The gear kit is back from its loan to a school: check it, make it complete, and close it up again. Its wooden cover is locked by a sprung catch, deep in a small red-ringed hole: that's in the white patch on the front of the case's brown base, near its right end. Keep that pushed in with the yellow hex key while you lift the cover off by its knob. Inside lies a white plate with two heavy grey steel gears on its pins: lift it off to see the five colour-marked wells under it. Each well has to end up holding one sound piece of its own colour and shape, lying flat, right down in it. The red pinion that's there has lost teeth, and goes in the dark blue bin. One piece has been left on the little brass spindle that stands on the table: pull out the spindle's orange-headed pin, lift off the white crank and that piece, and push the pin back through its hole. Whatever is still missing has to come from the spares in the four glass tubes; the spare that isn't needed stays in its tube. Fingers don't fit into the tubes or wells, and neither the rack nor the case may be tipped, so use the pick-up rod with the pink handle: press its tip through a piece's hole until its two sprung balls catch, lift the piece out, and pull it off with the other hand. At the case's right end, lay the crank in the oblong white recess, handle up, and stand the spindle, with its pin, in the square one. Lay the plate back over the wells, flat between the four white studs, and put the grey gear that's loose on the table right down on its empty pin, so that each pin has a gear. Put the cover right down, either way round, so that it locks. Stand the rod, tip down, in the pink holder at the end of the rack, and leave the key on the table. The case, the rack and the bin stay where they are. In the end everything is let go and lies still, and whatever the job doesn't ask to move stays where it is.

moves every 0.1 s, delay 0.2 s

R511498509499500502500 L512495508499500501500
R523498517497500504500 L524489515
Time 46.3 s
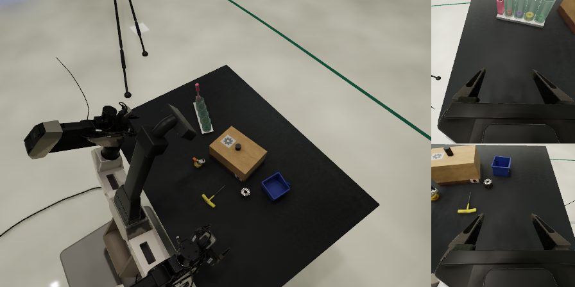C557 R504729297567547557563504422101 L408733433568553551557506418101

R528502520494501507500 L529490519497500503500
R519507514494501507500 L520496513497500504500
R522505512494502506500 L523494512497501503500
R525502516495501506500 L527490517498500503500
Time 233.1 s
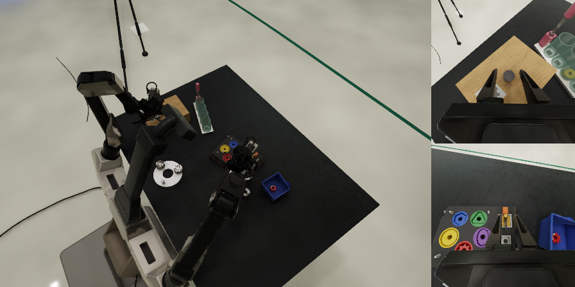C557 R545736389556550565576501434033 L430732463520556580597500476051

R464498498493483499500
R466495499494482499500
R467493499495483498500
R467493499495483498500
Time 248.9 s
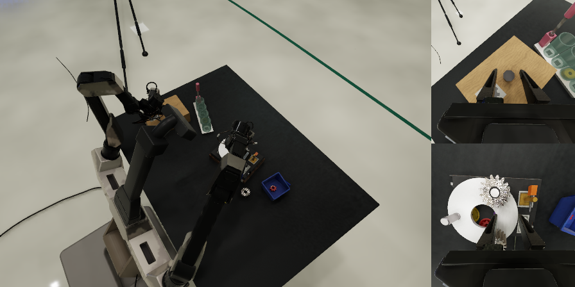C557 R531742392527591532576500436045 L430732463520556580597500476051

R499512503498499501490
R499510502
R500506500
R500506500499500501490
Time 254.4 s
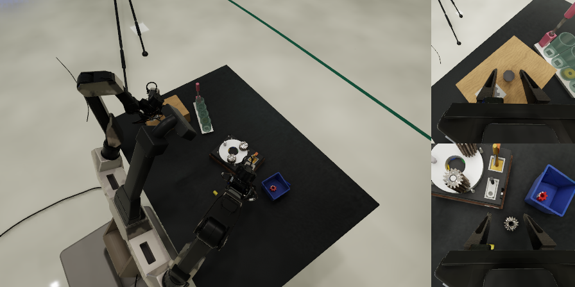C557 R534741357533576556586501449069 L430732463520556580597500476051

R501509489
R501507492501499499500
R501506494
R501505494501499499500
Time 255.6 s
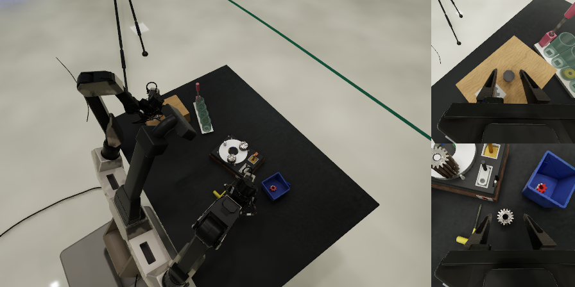C557 R534747350533573560587500451070 L430732463520556580597500476051

R499509501
R498515501
R496519500500501501500
R497513500
R498511500
R500509500
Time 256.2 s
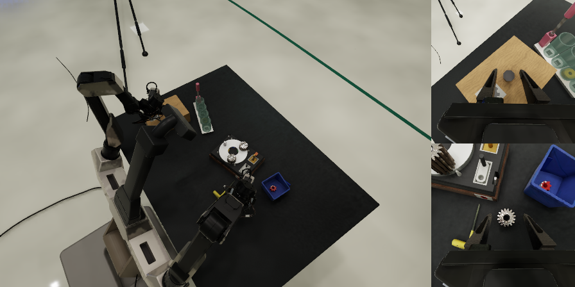C557 R534752350534572561587500451070 L430732463520556580597500476051

R500509499
R500509499
R500509499499500500500
R499509499
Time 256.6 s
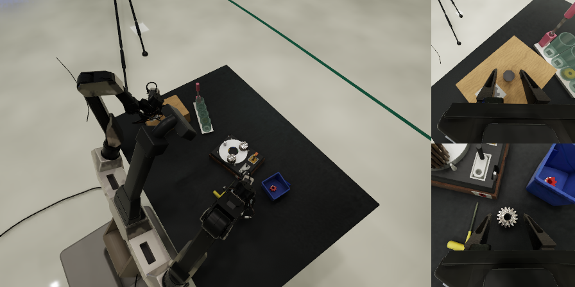C557 R534755350534572561587500451070 L430732463520556580597500476051

R500506499
R500503499500500500460
R500501500500500500460
R500501500500499500460
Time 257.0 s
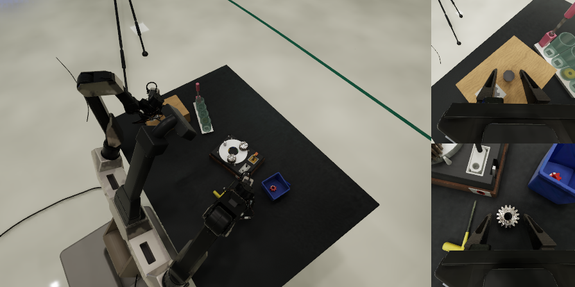C557 R534757350534572560587500451063 L430732463520556580597500476051

R500500500500499500460
R500500500500500500460
R500500500500500500460
hold
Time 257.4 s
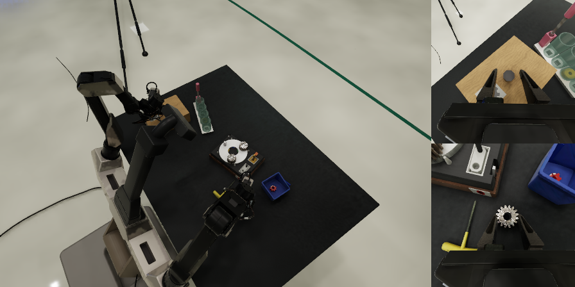C557 R534757350534572561587500451043 L430732463520556580597500476051

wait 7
R500491501 L501510499
R501482502501501500490 L502520497
R498472508 L500524496
R498461518503501498490 L498521498
R499457523504500497490 L499517499
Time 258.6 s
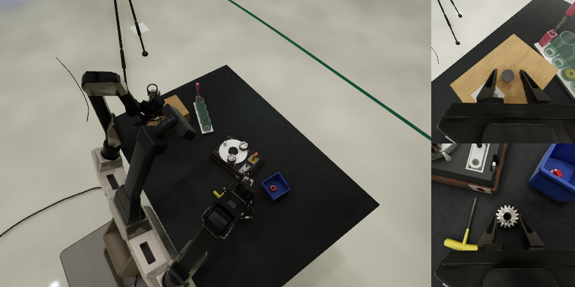C557 R533756349532575558587501451043 L430736463520556581597499477051

R498459524504500498490 L499511499500500502460
R496461526504500498490 L499506499500500502460
R495463526504499498490 L499501500500500500463
R493470530504499499490 L500500500500500500475
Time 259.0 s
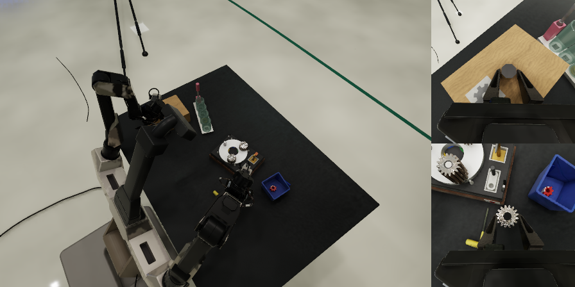C557 R531745356533575557587500450043 L430741463519556580597500477032

R492475534 L500500500500500500475
R491481534 L500500500500501500475
R489487535
R489492537
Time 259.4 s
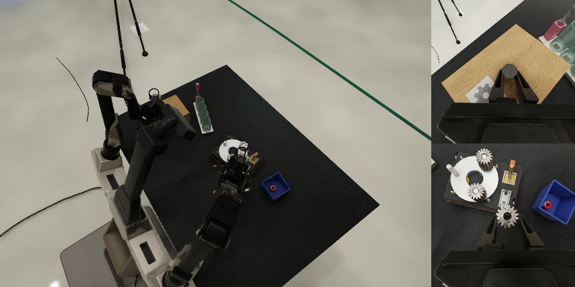C557 R528735366533574559587500451043 L430741463519556581597500477026

R488494537
R488496537
R488496538
R489496537
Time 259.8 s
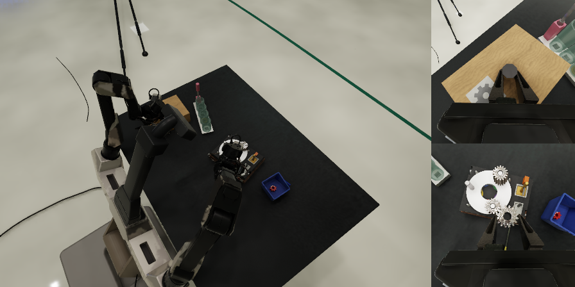C557 R523733379533574559587500451043 L430741463519556580597500476026

R488497537
R488496538
R488496537
R489497534
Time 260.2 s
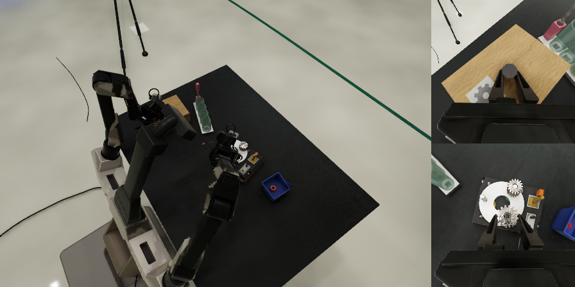C557 R519733392533574559587500451043 L430741463520556580597500476026

R491497529
R492496525
R493495521
R495495518
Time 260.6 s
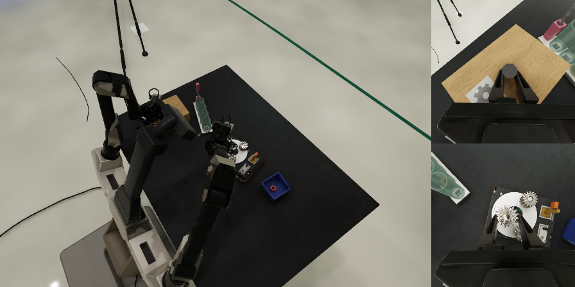C557 R515734404533574559587500452043 L430741463520556580597500476026

R497495513
R499498507
R501500504
R502500503
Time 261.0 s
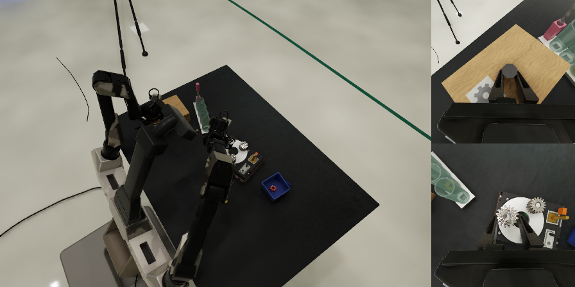C557 R513734409533574559588500452043 L430741463520556580597500476026

R503501502501501500490
R503502501
R502500502
R502497502
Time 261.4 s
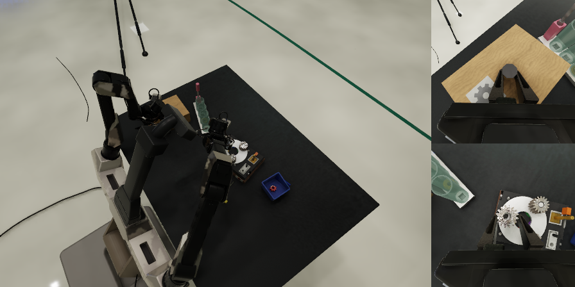C557 R512737409533574558588499452043 L430741463520556580597500476026

R503495502
R502494502
R502494502
R502494502
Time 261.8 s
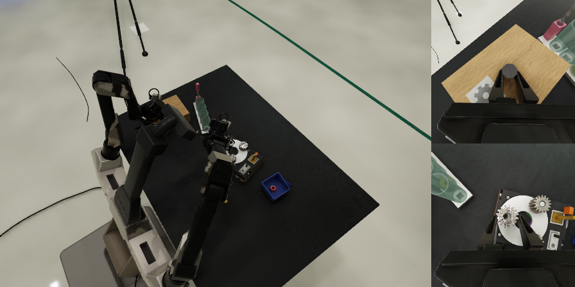C557 R513738409533574558587499451043 L430741463520556580597500476026

R502494502
R502494502
R502495501
R501495501
R501497501
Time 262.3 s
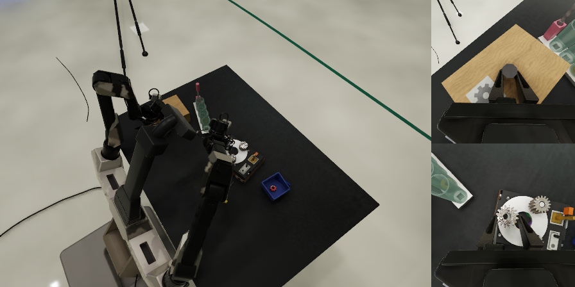C557 R513738409533574559587500451043 L430741463520556580597500476026

hold
hold
hold
hold
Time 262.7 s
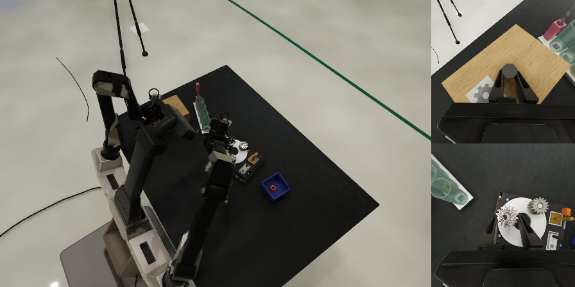C557 R513737410533573559587500451043 L430741463520556580597500476026

R497501500
R495502501
R495503501
R496504501
R498507500
R499509499
R500510499
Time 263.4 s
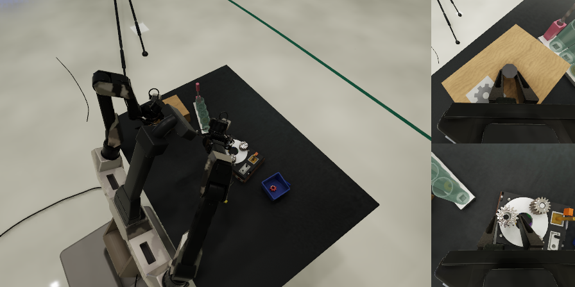C557 R512737410533573560587501451043 L430741463520556580597500476026

R500511498
R500508499
R499506499
R499506498
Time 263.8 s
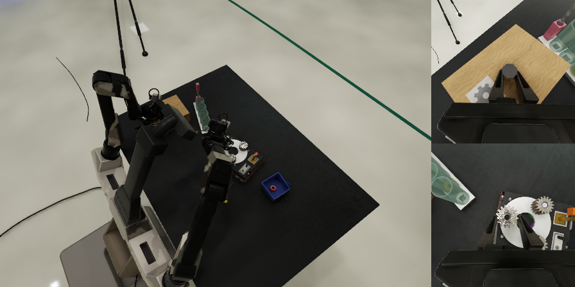C557 R512738410533572561587501451043 L430741463520556580597500476026

R499507498
R499507498
R499507498
R499506498
R500504498
R500503498
R501502499
R500502499
R500502499
R500502499
R500502499
R500502499
R500502499
R500502499
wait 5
R501500498
R502498497
R502498497
R501492500
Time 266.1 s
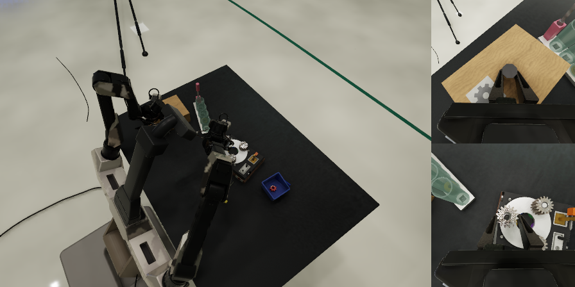C557 R512739410533573560587501451043 L430741463520556580597500476026

R501489501503500499490
R501489502503500499490
R501489502503500499490
R501489502
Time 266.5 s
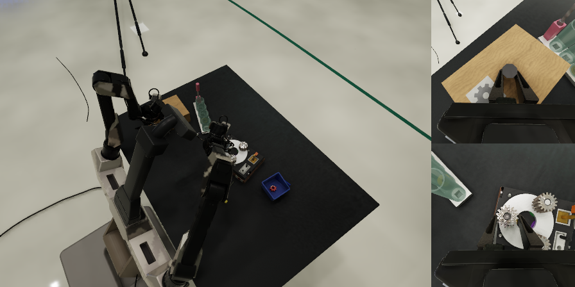C557 R512741409533574559587500451043 L430741463520556580597500476026

R502488502
R502489502
R502491501
R501494501
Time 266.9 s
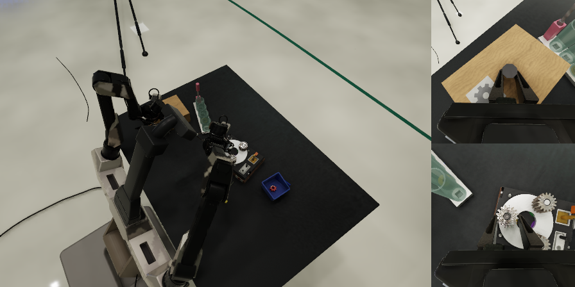C557 R512741409532573560588500452043 L430741463520556580597500476026

R501497501
R501498501
hold
R500505501
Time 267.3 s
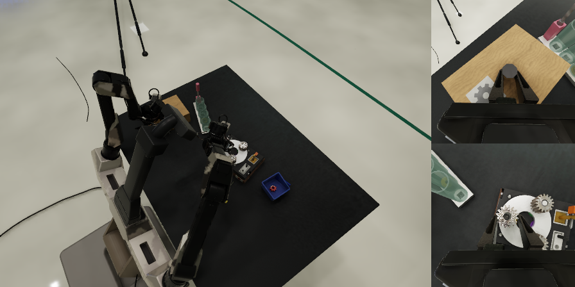C557 R512740409533573560588501452043 L430741463520556580597500476026

R500510501
R500514501
R500516502
R500516502
R500515502
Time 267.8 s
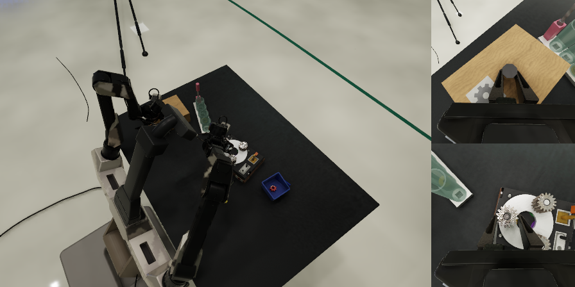C557 R512742409533572561588500452043 L430741463520556580597500476026

R499510502500500501514
R499506502500500501513
R499504501499500501510
R497505501
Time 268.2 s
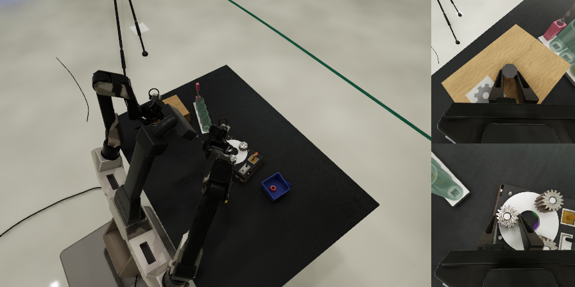C557 R512745409533572560587500451048 L430741463520556580597500476026

R496506501
R496506501
R497504500
R498503500
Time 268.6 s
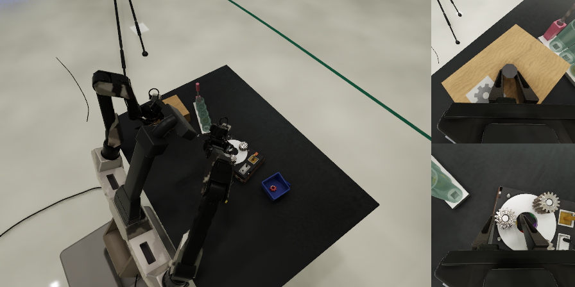C557 R513744409534572560587500451054 L430741463520556580597500476026

R499487500 L501493500500499499490
R499471501501500500500 L501487500
R501474502 L501489500
R507472484504497499527 L503480501501499497490
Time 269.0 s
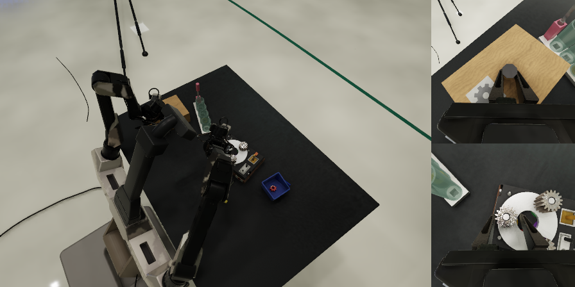C557 R512744409533574559587500451054 L430741463519557580597501476026

R513473463504492498526 L503472501500499497490
R519466452505491498514 L514455495501507496490
R522459452507493498500 L526443488502515496490
R518463458506494499500 L529448486501515494490
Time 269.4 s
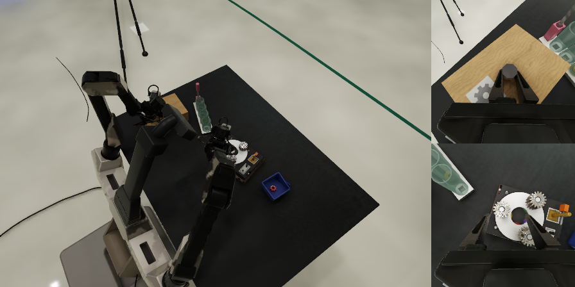C557 R513735401528572564591501460079 L429735462518559579597505474026

R514470464504495499500 L527457487500512493490
R512475467504495498500 L524465487500512496490
R507484478502497499500 L516477491500508497490
R508487476502497499500 L519482489499507497490
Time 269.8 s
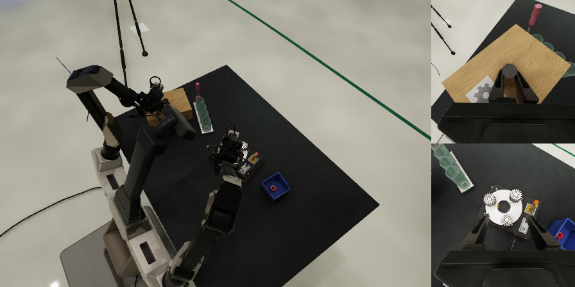C557 R519723387522566572595502469080 L439718457534557574590503456026

R509486471503495499500 L526484484500509498490
R513485464503495498500 L534483480499512498490
R514484463504495498500 L535490479499512498490
R514488462504495498500 L535493479499510498490
